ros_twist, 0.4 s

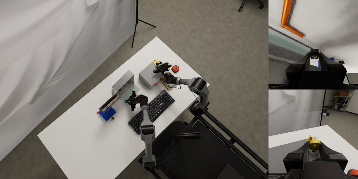R 504 -322 121, 86 -33 -39, -36 -93 0, 25. L 444 90 50, 42 30 -85, -68 73 -7, 25. Camera 189 252 1434, 21 -19 -96, -68 -73 -1

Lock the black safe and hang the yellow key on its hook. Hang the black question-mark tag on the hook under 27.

right_twist: {linear: {x: -0.002, y: 0.001, z: 0.000}, angular: {x: 0.01, y: 0.00, z: 0.65}}
right_gripper: {position: 0.000}
left_twist: {linear: {x: 0.012, y: -0.006, z: 0.013}, angular: {x: -0.37, y: -0.23, z: 0.54}}
left_gripper: {position: 0.015}
